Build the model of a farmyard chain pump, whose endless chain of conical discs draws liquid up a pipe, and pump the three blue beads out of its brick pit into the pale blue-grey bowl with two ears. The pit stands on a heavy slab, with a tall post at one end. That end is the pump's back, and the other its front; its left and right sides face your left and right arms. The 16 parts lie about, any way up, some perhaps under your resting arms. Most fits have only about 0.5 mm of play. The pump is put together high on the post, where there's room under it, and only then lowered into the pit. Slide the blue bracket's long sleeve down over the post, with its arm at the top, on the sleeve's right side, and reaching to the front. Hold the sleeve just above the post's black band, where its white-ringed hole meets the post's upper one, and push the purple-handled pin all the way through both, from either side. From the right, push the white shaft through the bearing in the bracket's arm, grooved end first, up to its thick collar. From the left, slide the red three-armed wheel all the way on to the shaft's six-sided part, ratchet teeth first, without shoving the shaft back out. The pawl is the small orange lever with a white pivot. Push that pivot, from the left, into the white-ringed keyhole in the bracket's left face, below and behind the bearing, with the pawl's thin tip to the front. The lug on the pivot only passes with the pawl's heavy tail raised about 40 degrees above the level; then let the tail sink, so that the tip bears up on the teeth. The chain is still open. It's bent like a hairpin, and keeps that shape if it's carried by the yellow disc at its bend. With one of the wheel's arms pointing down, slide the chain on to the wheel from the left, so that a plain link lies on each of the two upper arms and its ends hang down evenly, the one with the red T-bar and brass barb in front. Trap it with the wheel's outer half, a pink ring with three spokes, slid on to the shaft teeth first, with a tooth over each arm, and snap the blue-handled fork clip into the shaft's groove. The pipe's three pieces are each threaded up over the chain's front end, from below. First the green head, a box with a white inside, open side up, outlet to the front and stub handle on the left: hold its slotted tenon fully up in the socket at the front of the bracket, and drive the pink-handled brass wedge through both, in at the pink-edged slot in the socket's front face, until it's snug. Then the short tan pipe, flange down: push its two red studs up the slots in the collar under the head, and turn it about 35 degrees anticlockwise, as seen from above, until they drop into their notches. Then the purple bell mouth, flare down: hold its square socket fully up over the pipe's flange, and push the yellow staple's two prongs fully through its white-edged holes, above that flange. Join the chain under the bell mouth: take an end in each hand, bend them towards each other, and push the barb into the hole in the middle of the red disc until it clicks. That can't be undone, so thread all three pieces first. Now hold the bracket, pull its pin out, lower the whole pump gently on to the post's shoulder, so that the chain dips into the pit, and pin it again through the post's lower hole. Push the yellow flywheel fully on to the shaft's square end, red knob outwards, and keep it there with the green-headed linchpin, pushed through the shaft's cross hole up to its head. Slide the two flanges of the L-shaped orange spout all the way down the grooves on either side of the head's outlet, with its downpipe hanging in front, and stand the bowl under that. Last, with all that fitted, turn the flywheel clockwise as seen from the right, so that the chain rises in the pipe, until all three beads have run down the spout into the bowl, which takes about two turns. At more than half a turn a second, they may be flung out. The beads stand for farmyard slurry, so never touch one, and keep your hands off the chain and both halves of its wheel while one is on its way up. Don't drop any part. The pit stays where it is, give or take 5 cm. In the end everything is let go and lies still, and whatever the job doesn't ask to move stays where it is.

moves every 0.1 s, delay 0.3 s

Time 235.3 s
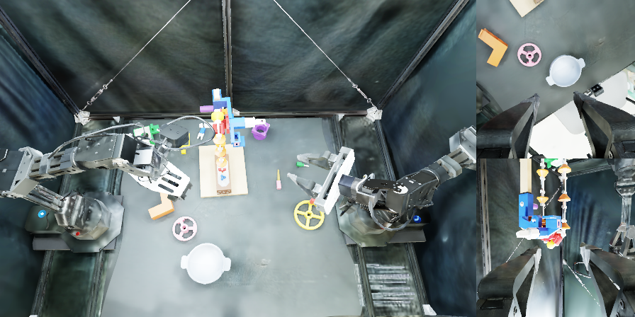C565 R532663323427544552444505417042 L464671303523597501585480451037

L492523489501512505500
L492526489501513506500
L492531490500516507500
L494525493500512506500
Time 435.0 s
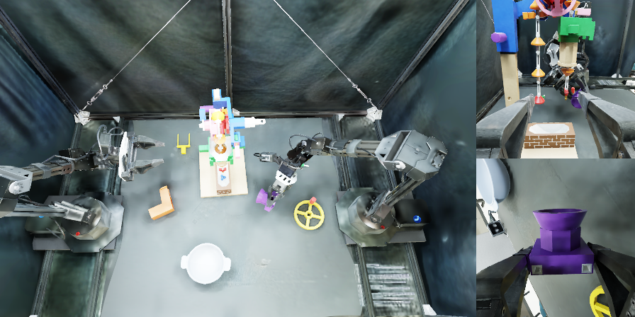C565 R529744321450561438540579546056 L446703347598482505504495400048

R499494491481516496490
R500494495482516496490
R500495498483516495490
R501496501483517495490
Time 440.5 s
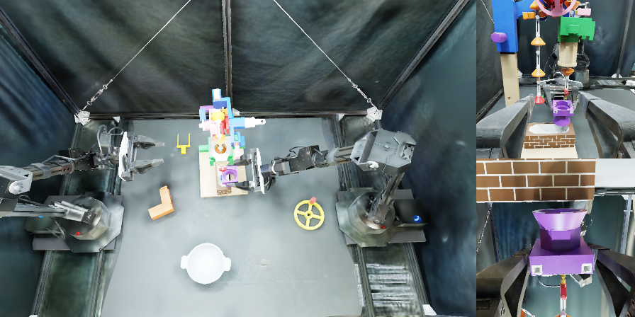C565 R491734344404528499501501400055 L446703347598482505504495400048

R493488498
R494488498
R494488498
R496491497
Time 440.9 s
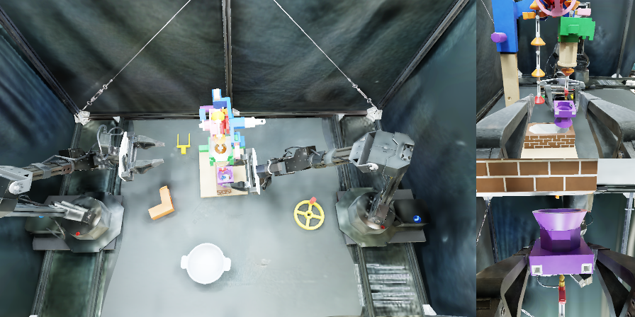C565 R488733343404528499501500400055 L446703347598482505504495400048

R497492498
R499494499
R499496500
R499498500
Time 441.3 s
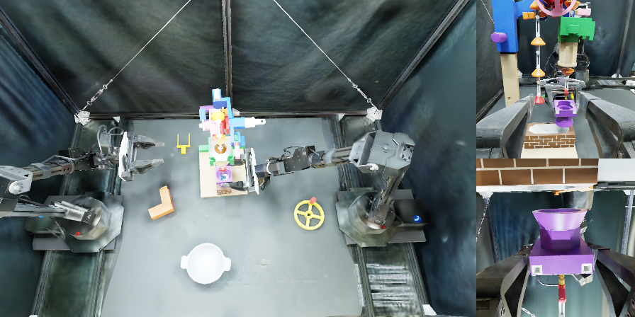C565 R487731343404527499501500400055 L446703347598482505504495400048

hold
hold
hold
hold
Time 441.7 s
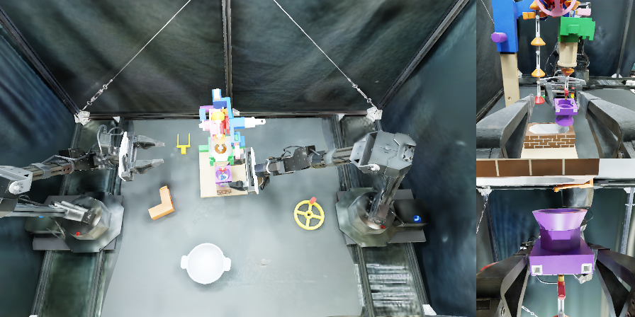C565 R486730342403526498502500400055 L446703347598482505504495400048

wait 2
R500494500
R500489499500501501490
R500485499
R500483499
R501482499
R500481499
R500480499
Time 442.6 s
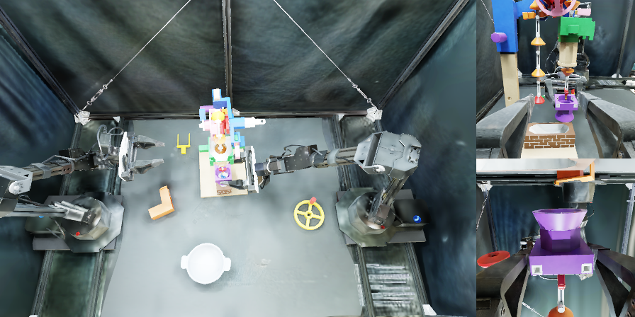C565 R486726342403525499501500400055 L446703347598482505504495400048

R500480500
R500479501
R500479501
R499478502
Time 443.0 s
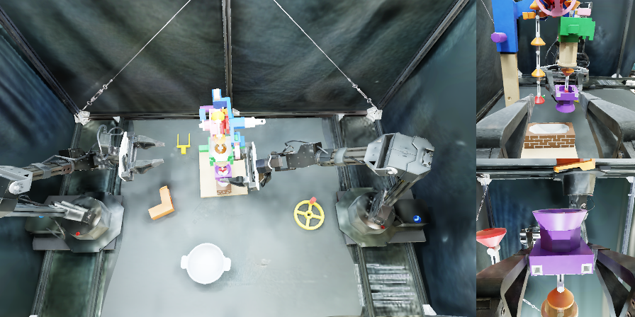C565 R486720342403525499500500400055 L446703347598482505504495400048

R500481502
R500482502
R500481503
R499488503
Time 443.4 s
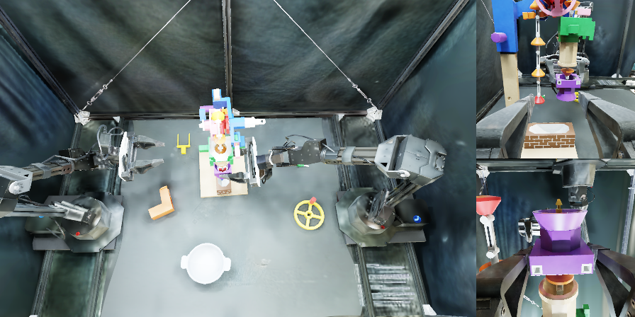C565 R486711342403525499501499400055 L446703347598482505504495400048

R499496503
R500501504
R500501503
R500501504
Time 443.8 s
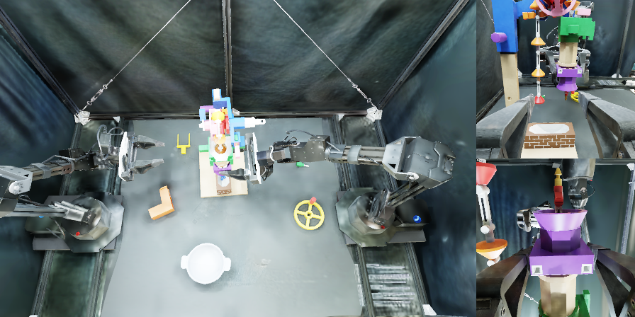C565 R486705342403525499501500400055 L446703347598482505504495400048

R500501504
R500500504
R500502503
hold
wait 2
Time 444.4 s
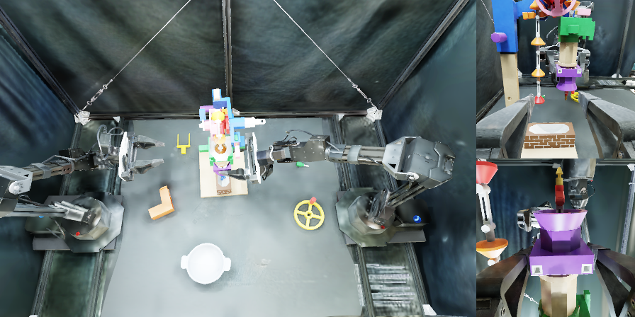C565 R486705342403525499501500400055 L446703347598482505504495400048

hold
hold
R499501500
hold
R499501500
R499499500
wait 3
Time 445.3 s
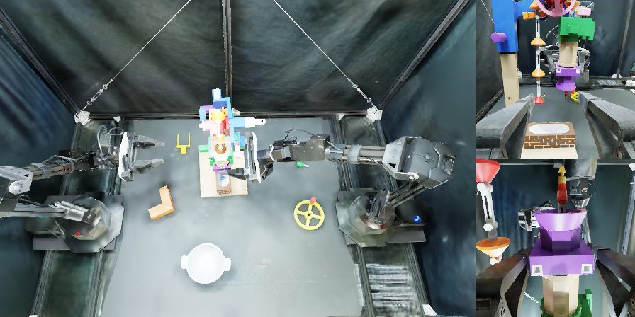C565 R486704343403525500501500400055 L446703347598482505504495400048

hold
R500499499500499500490
R500498499
R500497500
R500496500
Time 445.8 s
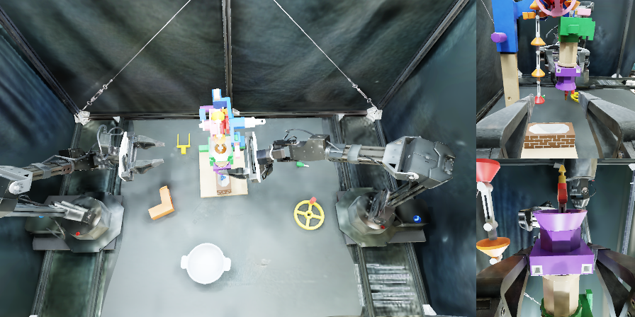C565 R486704343403525499501500400055 L446703347598482505504495400048

R500495500
R500493500
R500491500
R501488500
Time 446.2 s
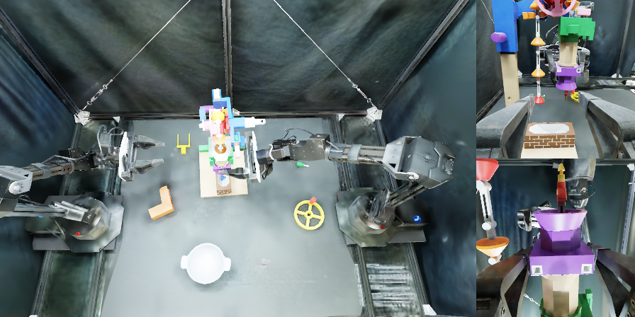C565 R486704343403525499501500400055 L446703347598482505504495400048

R501489500
R501489500
R501489500
R501488500
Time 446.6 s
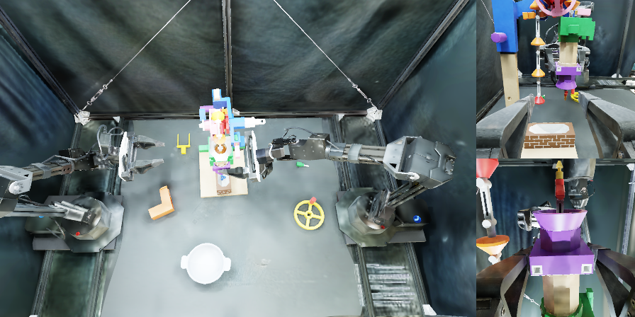C565 R485703343403526499501499400056 L446703347598482505504495400048

R501490500
R501491500
R501492499
R501493500
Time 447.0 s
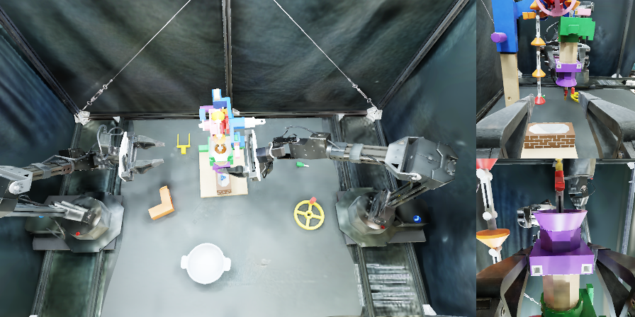C565 R485701343403526499501500400056 L446703347598482505504495400048

R501493500
R501493500
R501495500
R501498499
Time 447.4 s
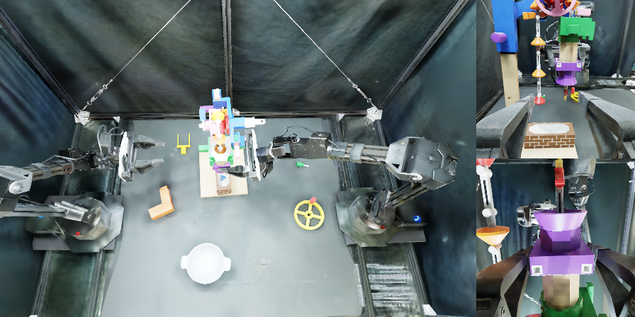C565 R485701343403526499501500400056 L446703347598482505504495400048

R500498500
R500499501
hold
L502491515496494496500
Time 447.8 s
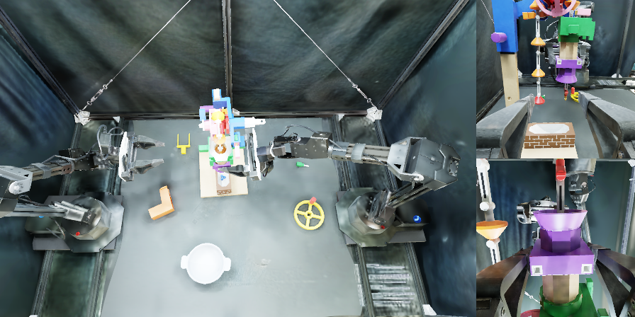C565 R486700343403525499501500400056 L446703347598482505504495400048

L503482531492488492500
L503477539489486489495
L502477539489487488495
L502483527493491492500
L500484528492491491500
L499481532490490489500
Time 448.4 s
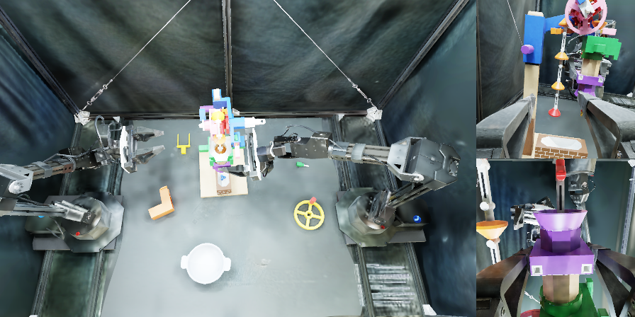C565 R486699343403525499501500400056 L447697357594474520516485403045

L500485523492493492500
L499486524492492491500
L497484528490491489500
L495483533488489486500
